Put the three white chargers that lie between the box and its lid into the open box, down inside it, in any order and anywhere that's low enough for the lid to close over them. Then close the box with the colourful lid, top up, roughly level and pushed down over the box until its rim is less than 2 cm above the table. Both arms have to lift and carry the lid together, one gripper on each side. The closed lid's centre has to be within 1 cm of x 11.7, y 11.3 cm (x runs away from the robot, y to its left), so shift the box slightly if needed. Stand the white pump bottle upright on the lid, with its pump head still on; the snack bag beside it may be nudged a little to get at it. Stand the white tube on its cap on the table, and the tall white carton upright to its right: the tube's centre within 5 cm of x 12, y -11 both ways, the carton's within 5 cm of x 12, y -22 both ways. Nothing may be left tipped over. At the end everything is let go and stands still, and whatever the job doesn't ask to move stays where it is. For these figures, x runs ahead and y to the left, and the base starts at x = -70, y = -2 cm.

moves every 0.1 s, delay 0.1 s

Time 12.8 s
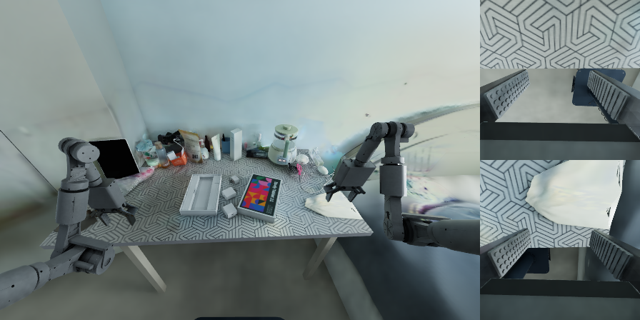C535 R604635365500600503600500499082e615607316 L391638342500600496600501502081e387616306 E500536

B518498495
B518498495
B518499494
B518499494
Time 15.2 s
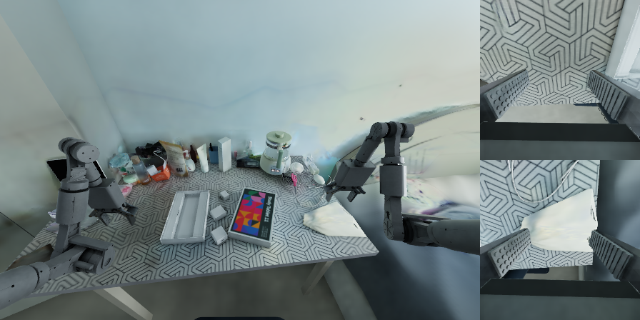C536 R607634366500600503600500499082e619606317 L395637342500600496600501502081e391615306 E500536

B513499496
B508500498
hold
hold
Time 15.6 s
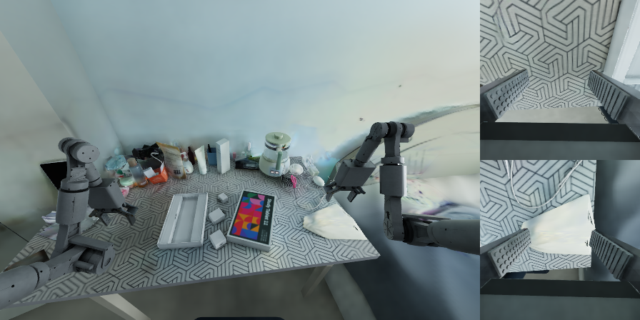C536 R604633364500600503600500500082e616604315 L392636339500600496600501503081e388614303 E500536

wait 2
L506501505501502500500e502500501
L523502518502509499500e506497506
L545502532504518498500e512493512
L566503539506525498500e518491516
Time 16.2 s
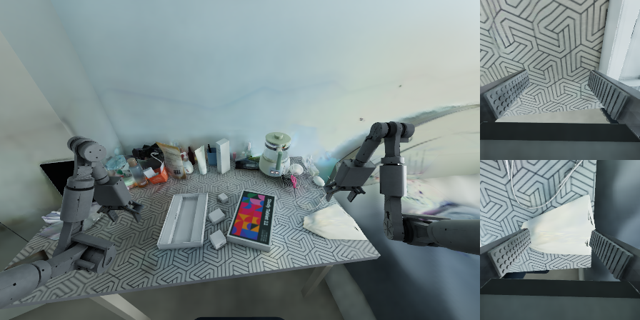C536 R604633364500600503600500500082e616604315 L398636344500600499600499493081e390612305 E500536

L583504539507529497500e523488518
L595506534507532497500e526486519
L599508525506531498500e527484519
L595510515506529498500e527483518
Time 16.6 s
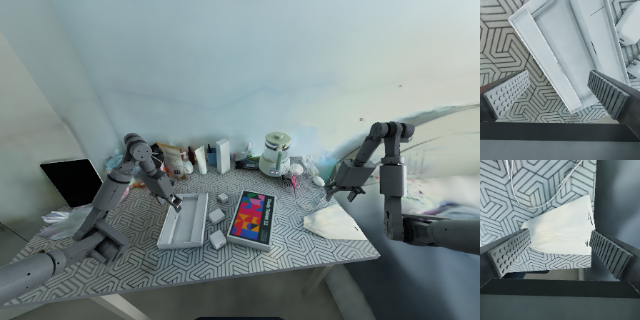C536 R604633364500600503600500500082e616604315 L436638360507599508587498451081e399607312 E500536

L586512506505526498500e525484515
L571512501503521499500e523485512
L551510499503516500500e518488509
L528506498502509500500e510494505
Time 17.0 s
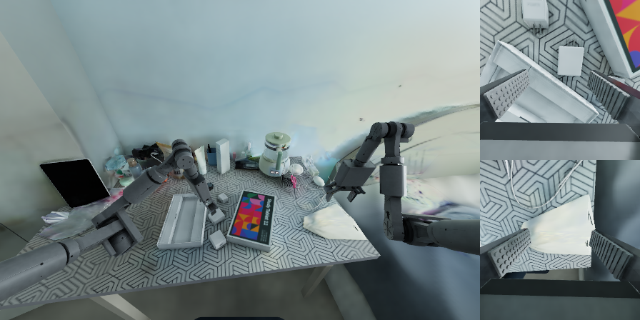C536 R604633364500600503600500500082e616604315 L470643363514599511564499423081e409601318 E500536

L510502499e504498502
hold
hold
hold
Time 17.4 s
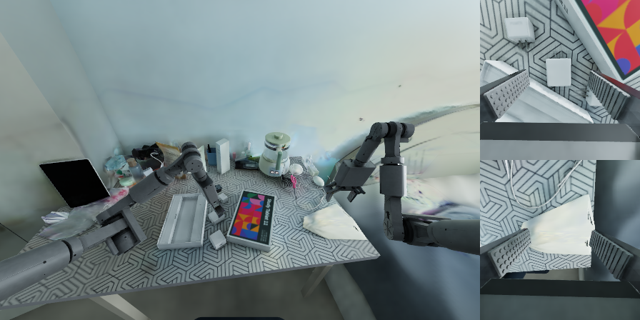C536 R604633364500600503600500500082e616604315 L476644362514598511559500420081e412600319 E500536

hold
L499505500500499500490
L498511499500497500490
L498513499500497500489
L499513499e490500501
L499513499e489498502
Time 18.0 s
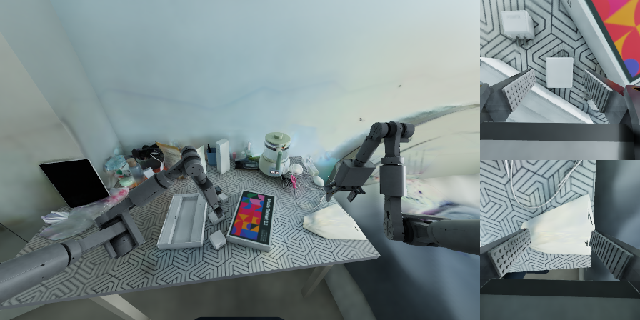C536 R604633364500600503600500500082e616604315 L476648362515598511561500421068e411601318 E500536

L498513500
L499513500
L499513500
L499513500
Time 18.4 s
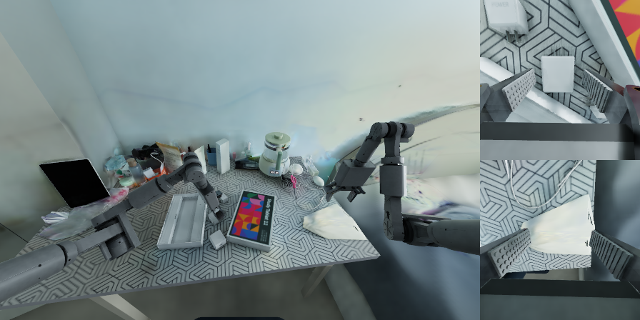C536 R604633364500600503600500500082e616604315 L476653362515598511562500421068e408602317 E500536

L500513499e493499502
L500507499500500500473e493497503
L498502500500500500473
L500501500500500500482
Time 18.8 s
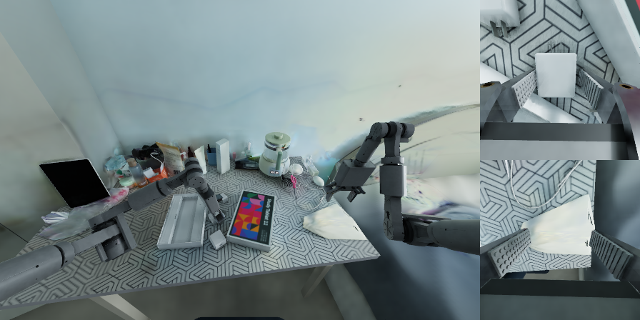C536 R604633364500600503600500500082e616604315 L476658362514598511562500421055e406602317 E500536

L500500500500500500492
L500500500500500500492
L500500500500500500492
L500486500
L500472500
L501467502
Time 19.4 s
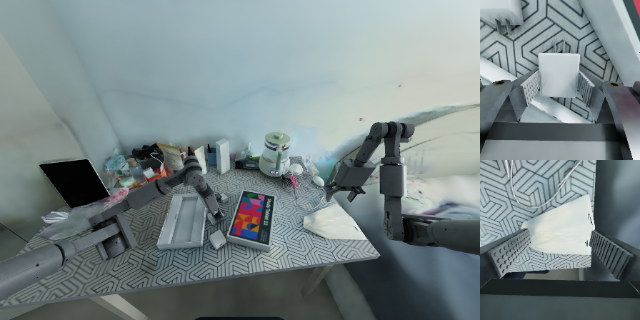C536 R604633364500600503600500500082e616604315 L475654361514599510562500421050e406601318 E500536

L501467502
L501481501
L501495501e498494505
Le497496503
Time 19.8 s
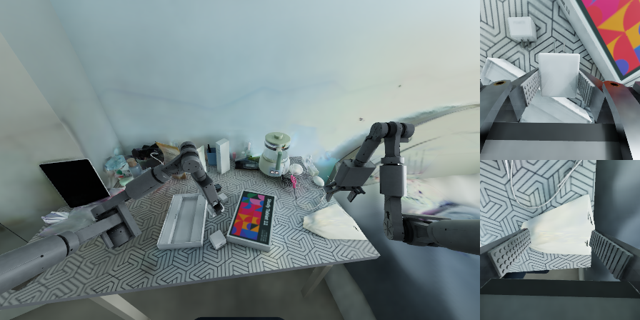C536 R604633364500600503600500500082e616604315 L475644362514598511562500421050e408596322 E500536

hold
hold
hold
L498500500500501500490e498499501
L490501501500505501490e490499502
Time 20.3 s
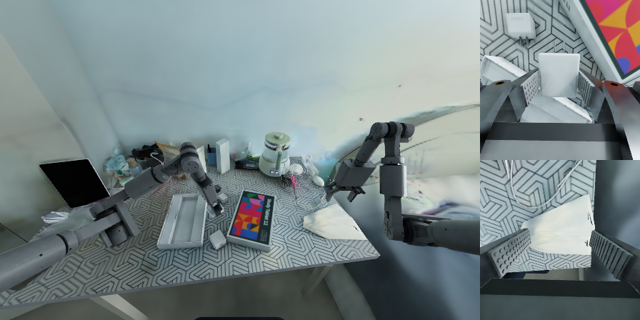C536 R604633364500600503600500500082e616604315 L475644362514598511562500421050e406596323 E500536

L480502503500510501490e480498502
L472503503499513500490e471497501
L465503502499516500490e464496501
L462502502500518500490e461494499
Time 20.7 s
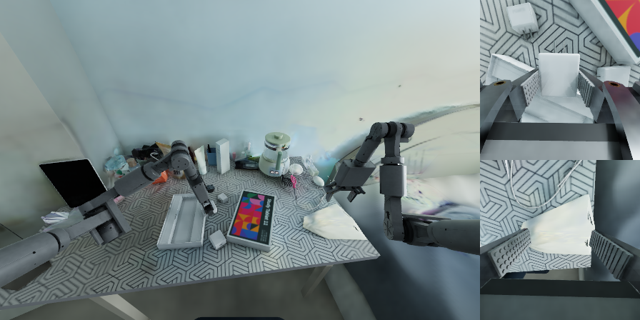C536 R604633364500600503600500500082e616604315 L466644363515599508547500412050e397594323 E500536

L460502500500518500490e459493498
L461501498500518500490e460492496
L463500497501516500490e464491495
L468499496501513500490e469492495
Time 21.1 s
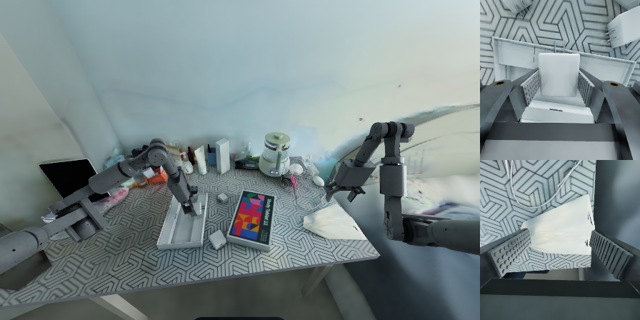C536 R604633364500600503600500500082e616604315 L450644362518598503520500402050e381591322 E500536

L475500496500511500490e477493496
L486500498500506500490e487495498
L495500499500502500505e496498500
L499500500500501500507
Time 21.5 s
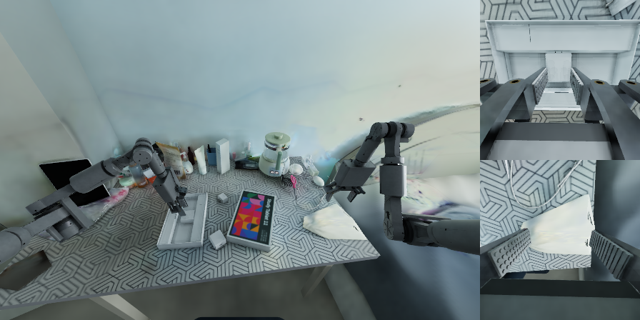C536 R604633364500600503600500500082e616604315 L442644361518598502507500400035e372589321 E500536

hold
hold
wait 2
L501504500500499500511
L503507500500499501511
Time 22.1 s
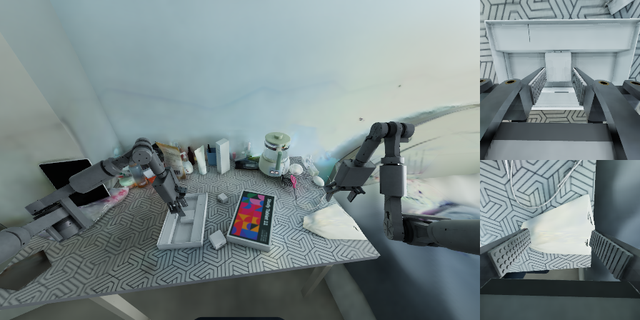C536 R604633364500600503600500500082e616604315 L442644361518598502506500400040e372589320 E500536

L504508501500499501517
L504507501500499500511
L503508501500499500513
L502510501500499500508
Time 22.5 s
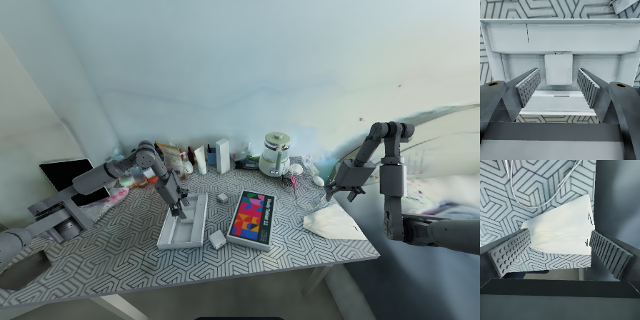C536 R604633364500600503600500500082e616604315 L443647361517598502507501400057e373590320 E500536

L501511500499499500506
L500512499
L500512499
L500513499
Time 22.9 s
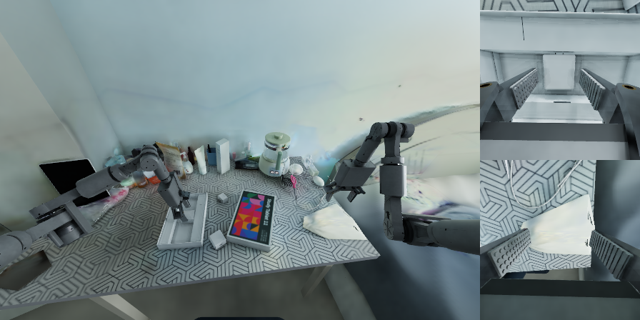C536 R604633364500600503600500500082e616604315 L443652362518598502509500400061e373592319 E500536

L500512500
L500513500
L500507499500500500479
L500502499500500500479
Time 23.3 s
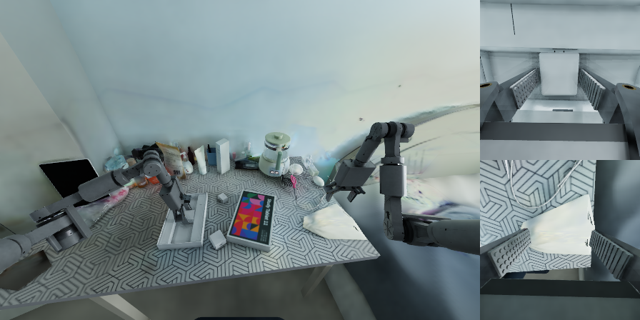C536 R604633364500600503600500500082e616604315 L443656362517598502509500400059e373593318 E500536

L500500500500500500485
L500501500500500500492
L500501500500500500492
L499500500500500500492
L495498500
L492496500
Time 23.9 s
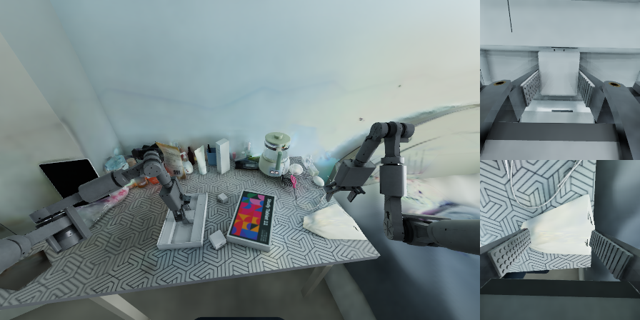C536 R604633364500600503600500500082e616604315 L443657361517598502509500400050e373594317 E500536

L494497499
L495481500500501500490
L496464500500503500490
L499476502
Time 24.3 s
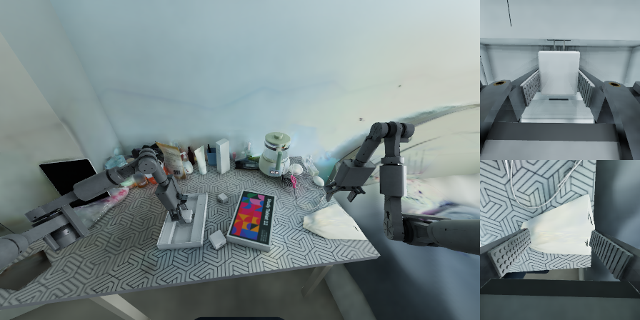C536 R604633364500600503600500500082e616604315 L440651360517599500507499400050e371592318 E500536

L500494502
L500500500
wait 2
L503505498
L506510496
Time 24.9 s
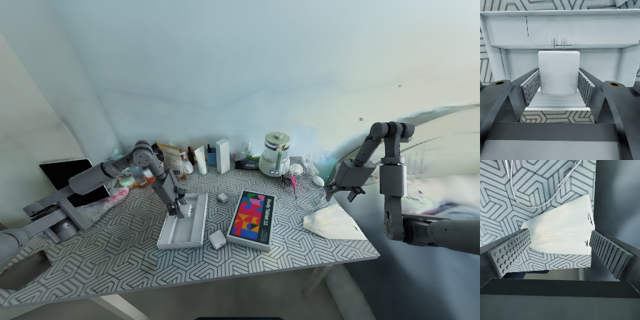C536 R604633364500600503600500500082e616604315 L440647361518598501506500400050e371589319 E500536

L502512496
L496512498
L497512500
L500513500
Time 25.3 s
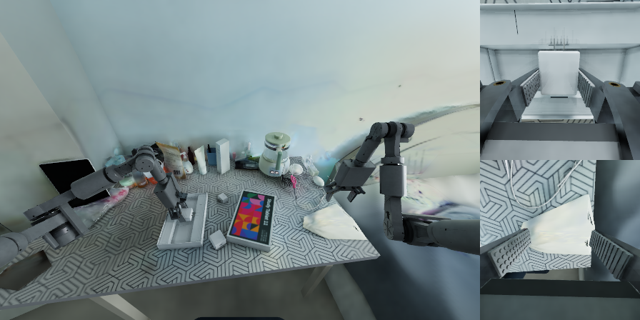C536 R604633364500600503600500500082e616604315 L441651360518598501506500400050e371592318 E500536

L501513500
L501513499
L501507499500500500514
L500502500500500500507
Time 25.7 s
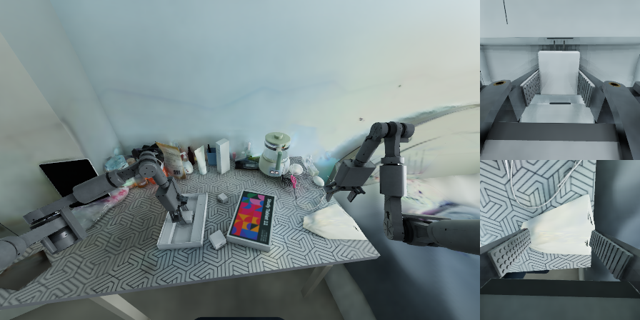C536 R604633364500600503600500500082e616604315 L441656360517598501506500400050e371593316 E500536

L500500500500500500505
hold
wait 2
L500487500
L500474500
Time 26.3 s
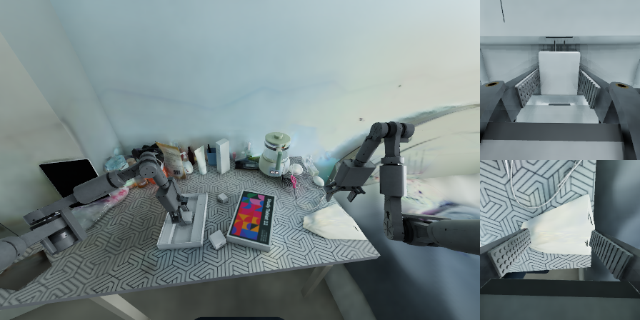C536 R604633364500600503600500500082e616604315 L440656360517599501506500400056e371593317 E500536

L500470502
L501470501
L501483502
L501495502
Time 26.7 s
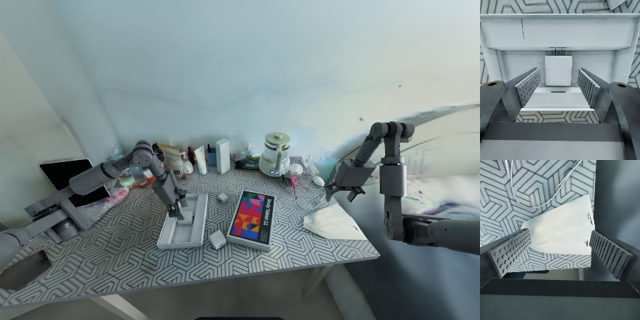C536 R604633364500600503600500500082e616604315 L441645360518598501506500400056e371589320 E500536

hold
hold
L505501498500504500500e502500501
L518501492500513500500e511499506
L534501485500523500500e522497511
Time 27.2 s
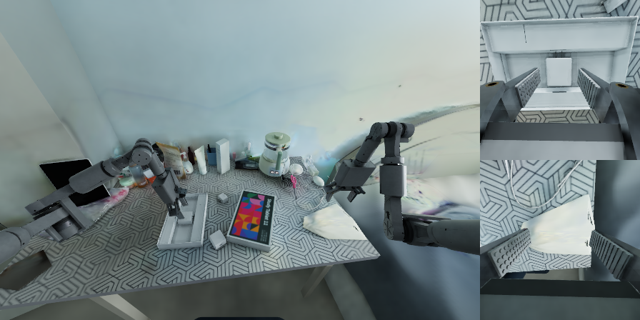C536 R604633364500600503600500500082e616604315 L442644359517598500501500400056e373588321 E500536

L546501478500532499500e532495515
L550500474500537499500e538492516
L549500472500538500500e541490516
L545500472501537500500e541489514
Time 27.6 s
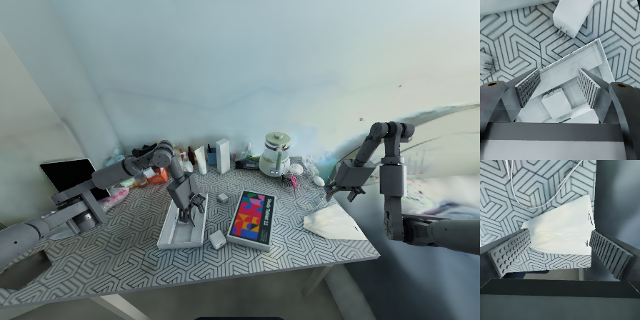C536 R604633364500600503600500500082e616604315 L461645349516598492453500412056e385586327 E500536

L537499474501533500500e536488511
L527499479500525501500e529490508
L516499487500515501500e519494505
L506500496501506500500e506498502
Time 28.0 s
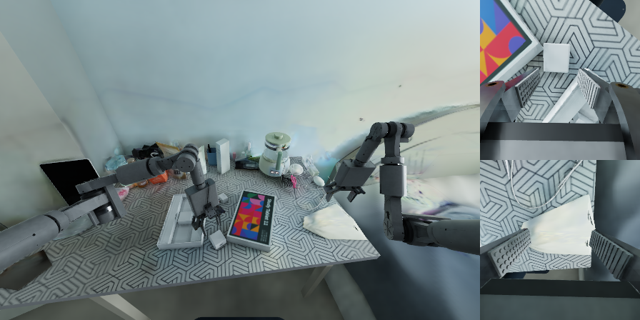C536 R604633364500600503600500500082e616604315 L476645339511598486419500441056e399582331 E500536

hold
hold
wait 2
L501505501
L501510502
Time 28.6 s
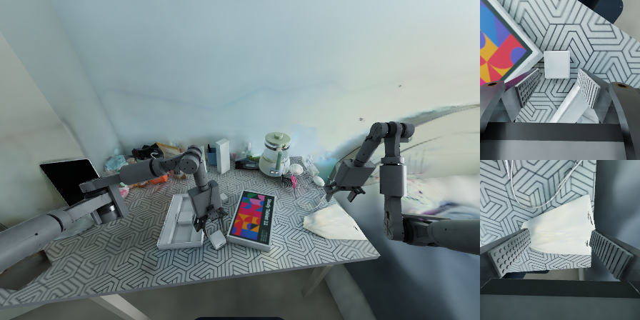C536 R604633364500600503600500500082e616604315 L477645338510598486417501444056e401582331 E500536

L501511502
L501512501
L500512500
L500512499
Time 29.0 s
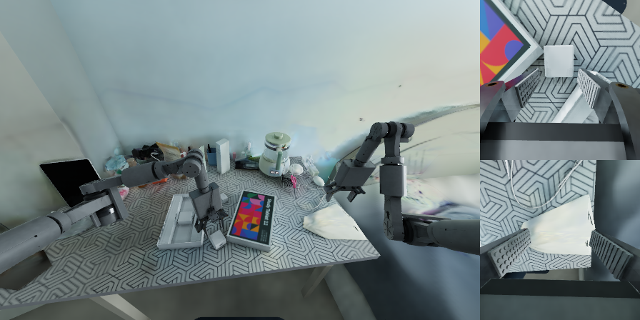C536 R604633364500600503600500500082e616604315 L477649339510598486417501444056e401583331 E500536

L500512500
L499512500
L499513499
L500513499
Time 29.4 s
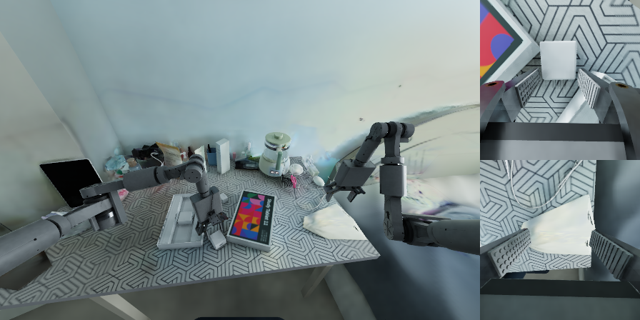C536 R604633364500600503600500500082e616604315 L477654339510598486418501443056e400585329 E500536

L500507500499499500484
L500502500499499500484
L500500500500500500490
L500500500500500500492
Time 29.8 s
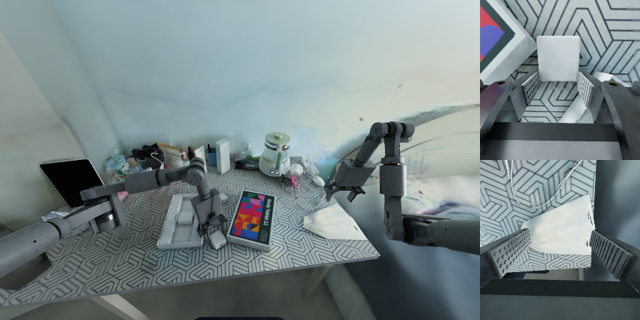C536 R604633364500600503600500500082e616604315 L477657340510598486418500443049e400586329 E500536

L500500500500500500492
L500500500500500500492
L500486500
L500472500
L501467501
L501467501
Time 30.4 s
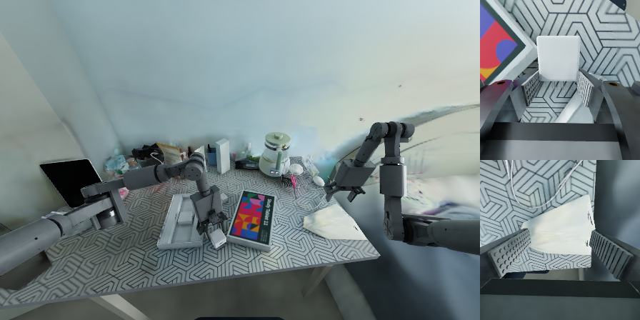C536 R604633364500600503600500500082e616604315 L477650339510598485418500443049e401584330 E500536

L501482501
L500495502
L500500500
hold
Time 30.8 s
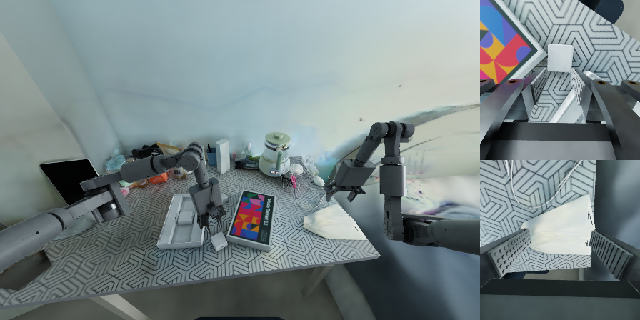C536 R604633364500600503600500500082e616604315 L478643339511598486418501443037e402580332 E500536

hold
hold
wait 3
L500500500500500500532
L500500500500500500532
